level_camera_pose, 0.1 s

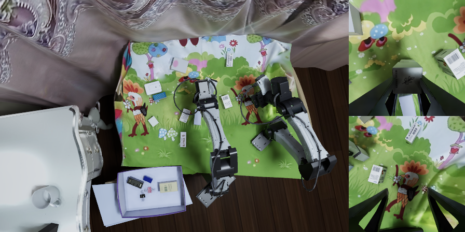R 393 1154 208, -29 88 39, 81 1 58, 81. L 150 1217 196, 11 95 31, 95 -1 -31, 35. Camera 1288, 0 100 8, 100 0 0
R598789302471588539581501558081 L537804299511595531595499469035

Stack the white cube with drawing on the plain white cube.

L538805299511595530595499469029
